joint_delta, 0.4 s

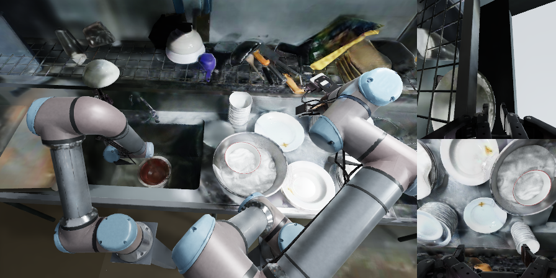R joints 46 -128 110 -94 -69 -42, 374 -348 420, 49 1 -87, -3 100 -1, 88. L joints 94 -49 124 -137 77 -93, 577 533 285, 44 25 86, -89 0 46, 21. Camera -131 -24 1002, 55 4 -83, 6 -100 -1

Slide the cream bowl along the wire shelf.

L504496531475501496501
